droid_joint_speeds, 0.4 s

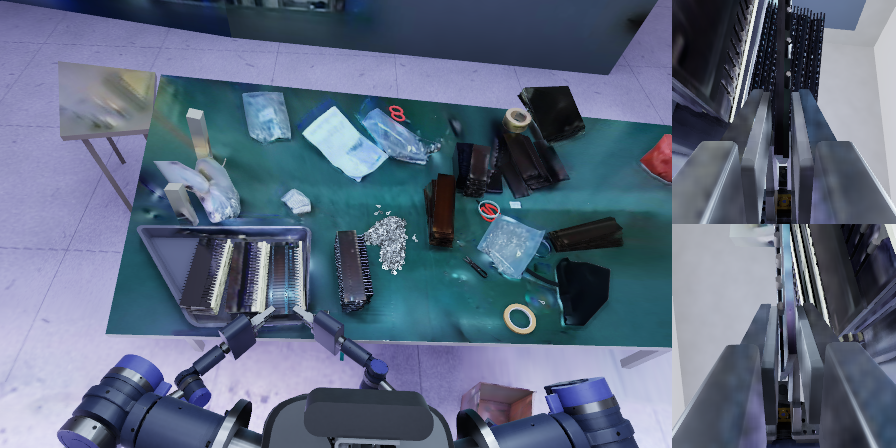R joints 101 -103 -117 -65 115 11 -26, 401 163 98, 57 82 -9, -13 -2 -99, 8. L joints 111 68 -62 -102 -26 -14 -79, 393 247 99, 73 -68 -9, 13 0 99, 9. Camera -99 46 1339, 56 1 -83, 4 -100 2

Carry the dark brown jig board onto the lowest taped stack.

[0.02, 0.01, -0.05, 0.03, 0.22, -0.02, -0.19, 0.98, -0.01, 0.00, 0.02, 0.04, 0.00, -0.03, 0.00, 0.97]
